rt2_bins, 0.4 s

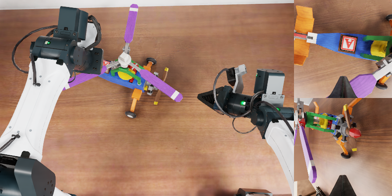R 301 -140 173, 42 76 -49, 0 -54 -84, 0. L 401 173 214, 41 -7 -91, -18 -98 0, 0. Camera 24 20 904, 36 0 -93, -3 -100 -1

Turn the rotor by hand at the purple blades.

0 128 128 128 128 128 128 255 124 128 102 128 128 129 255
